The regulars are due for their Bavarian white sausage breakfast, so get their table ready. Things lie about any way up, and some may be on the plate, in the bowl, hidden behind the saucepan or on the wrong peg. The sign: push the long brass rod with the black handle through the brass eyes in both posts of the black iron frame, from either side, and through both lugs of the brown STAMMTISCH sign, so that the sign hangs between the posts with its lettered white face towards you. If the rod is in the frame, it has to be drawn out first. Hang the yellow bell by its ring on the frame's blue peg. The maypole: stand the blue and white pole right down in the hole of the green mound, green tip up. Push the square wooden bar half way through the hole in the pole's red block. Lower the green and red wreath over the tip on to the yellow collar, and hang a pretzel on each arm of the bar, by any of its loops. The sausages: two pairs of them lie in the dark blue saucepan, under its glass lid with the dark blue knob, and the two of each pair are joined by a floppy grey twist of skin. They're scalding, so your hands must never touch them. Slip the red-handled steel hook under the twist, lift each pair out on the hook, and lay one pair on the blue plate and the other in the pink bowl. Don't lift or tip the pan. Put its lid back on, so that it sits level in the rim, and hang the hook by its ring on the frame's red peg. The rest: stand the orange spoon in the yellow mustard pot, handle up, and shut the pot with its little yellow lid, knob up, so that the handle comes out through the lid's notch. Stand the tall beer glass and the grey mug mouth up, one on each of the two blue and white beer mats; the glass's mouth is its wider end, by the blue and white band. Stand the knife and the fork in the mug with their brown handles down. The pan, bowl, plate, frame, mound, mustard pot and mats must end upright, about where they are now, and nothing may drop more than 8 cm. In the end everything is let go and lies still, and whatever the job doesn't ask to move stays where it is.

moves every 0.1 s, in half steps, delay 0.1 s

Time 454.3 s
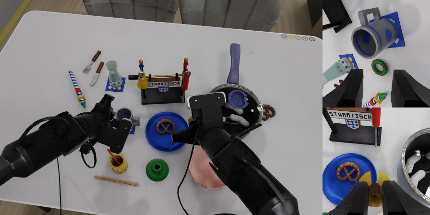C560 R522633319488573568599501516011 L462648327512583555460554426028

L477494564519466463507
L477494564517468461506
L482494559514470458508
L486494557514472456505
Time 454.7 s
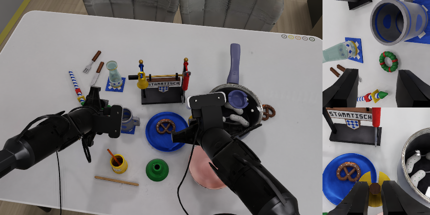C560 R522633319488573568599501516011 L457651336513577563486564424038

L492490554511476454507
L495488551509478452505
L497486551507480450507
L499484549507480448505
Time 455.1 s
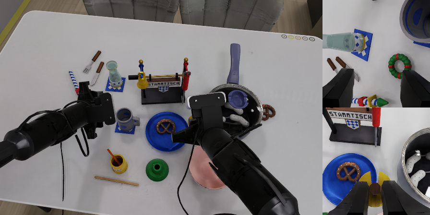C560 R522633319488573568599501516011 L454654343519572567511566426047

L499482551507482448507
L501478550504482447505
L503476550502482447507
L506472552502484447505
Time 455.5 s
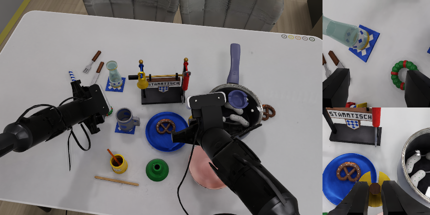C560 R522633319488573568599501516011 L451659349528568567535558427057

L510470551502486447508
L510468551500486447506
L512466553498488448500
L512464555496488448500
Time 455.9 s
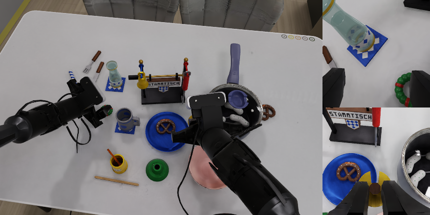C560 R522633319488573568599501516011 L451662354537565567554543428065

L514464555496488448500
L514464557494488448500
L514462555495490452500
L514458553495490454500
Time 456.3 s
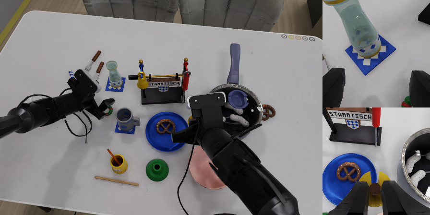C560 R522633319488573568599501516011 L452666361547561564568522430065

L513454547498492460500
L512452543501492464500
L509446537506494473500
L509442531509494478500
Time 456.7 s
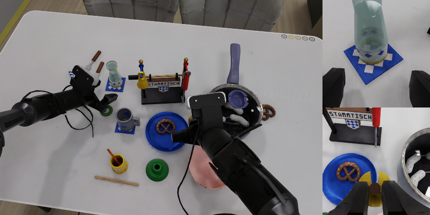C560 R522633319488573568599501516011 L453669365553558562574505433065

L508440527512496482500
L508438525512496484500
R483504496500494500490 L506436525512496486500
R464506491500488500490 L504434526512496486500
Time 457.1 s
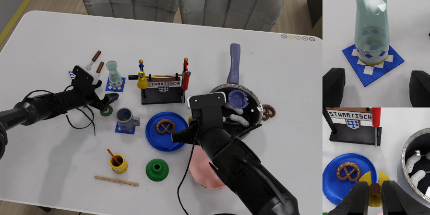C560 R522633319488573568599501516011 L454670366554557562574501433065

R441512484498478500490 L503434524514496488500
R429516482498474500490 L503434522514498488500
R437516485498476500490 L505436521515498490500
R445516486498480500490 L503440520513498490500
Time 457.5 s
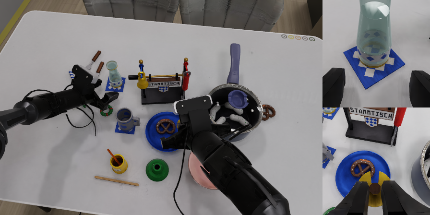C560 R513634317481573566596501528011 L454669367555555562575499434065

R454514487498482500490 L502454514509498495500
R460512490498484500490 L501472508506500497500
R466510491498488500490 L501488504
R471510492498490500490
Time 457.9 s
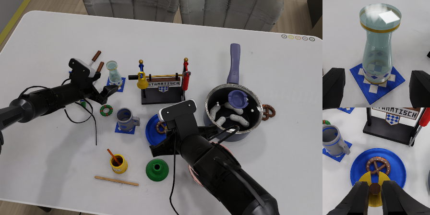C560 R506636314475574562593500537011 L454662369556551565575500434065

R475508494498492500490
R477508495498492500490
R477508495498494500490
R479508495498494502490
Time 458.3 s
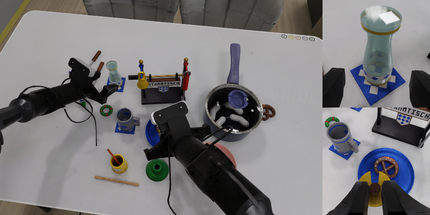C560 R502637313472574561591500542011 L454662369556550565576500435065

R483508494498494502490
R488506498
R492504499
R494504501
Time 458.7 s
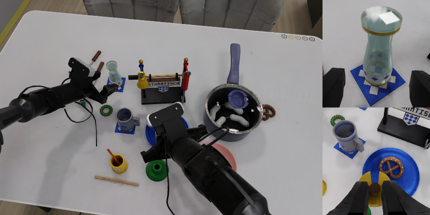C560 R500638312470575559590500545011 L454662369556550565576500435065

R494504501
R496502501
R496502501
hold
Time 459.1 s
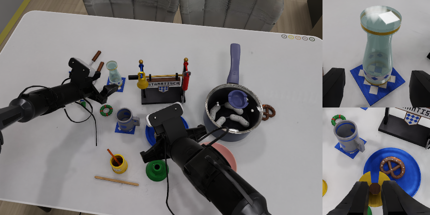C560 R500638312470575559589501545011 L454662369557551565575500434065

hold
R470506490500490500490
R443510482500480500490
R422514475500472500490
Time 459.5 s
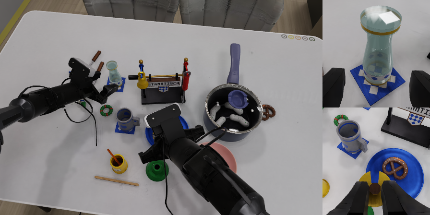C560 R497639312468575558588501547011 L454662369557551565575500434065

R443508482500480500490
R444510480502480500490
R436512477502476500490
R430514476502474498490
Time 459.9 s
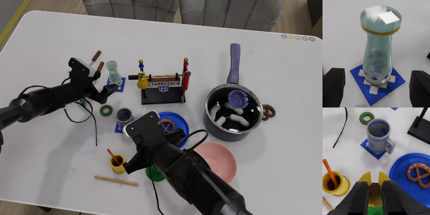C560 R486641308461575553581501559011 L454662369557551565575500434065

R425512473502472498490
R433510471502476500490
R448506477502480500490
R457506482500484500490
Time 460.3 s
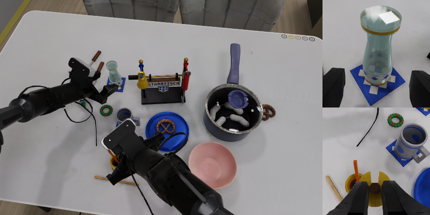C560 R475645303454576546571499571011 L454662369557551565575500434065

R464504487500486500490
R472502490500490502490
R487508494
R495510497
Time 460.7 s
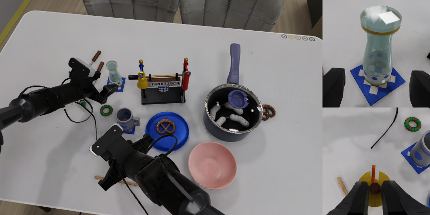C560 R469647302451576543565499576011 L454662369557551565575500434065

R498512498
R501516496
R503516495
R505516495
